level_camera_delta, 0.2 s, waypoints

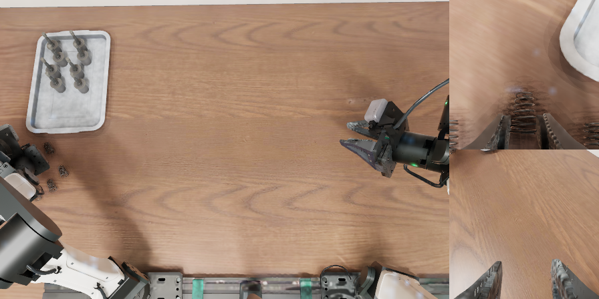R 225 673 254, -76 50 42, 49 1 87, 37. L -509 866 283, -36 72 59, 86 1 52, 17. Camera 888, -2 95 32, 100 2 0

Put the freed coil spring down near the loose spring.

R499502504499499501499 L501502500500500499486
